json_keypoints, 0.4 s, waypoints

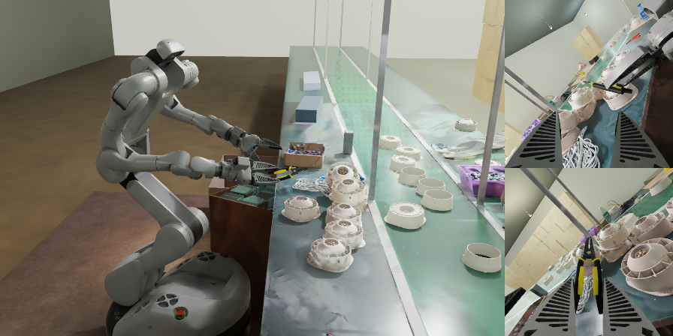R 446 72 132, 78 59 -19, 31 -65 -70, 48. L 395 190 163, 90 -39 -21, -42 -61 -67, 101. Camera 970 -1673 824, -32 88 -34, 94 34 0
{"right": {"points": [352.2, 1.4, 154.8, 435.5, 94.3, 155.4, 457.0, 50.1, 107.7]}, "left": {"points": [287.1, 236.9, 188.3, 369.4, 153.3, 122.8, 420.2, 227.5, 203.2]}}

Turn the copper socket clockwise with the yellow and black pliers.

{"right": {"points": [362.0, -13.5, 158.8, 442.1, 79.8, 170.0, 457.0, 55.2, 120.1]}, "left": {"points": [313.5, 226.6, 177.0, 392.9, 142.8, 111.9, 437.2, 188.1, 204.7]}}
